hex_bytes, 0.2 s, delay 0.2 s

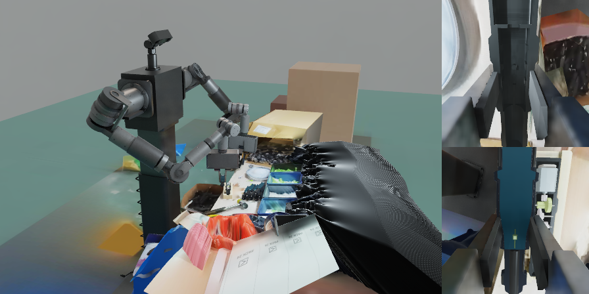R 8 824 1801, 0 99 15, 100 0 -2, 18. L 109 836 2053, -7 100 3, -95 -7 30, 18. Camera 889, 0 34 94, 100 0 0

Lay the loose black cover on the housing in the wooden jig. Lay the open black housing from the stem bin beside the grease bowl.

7F583F829800800800D7A8158078577F580B7FBD72
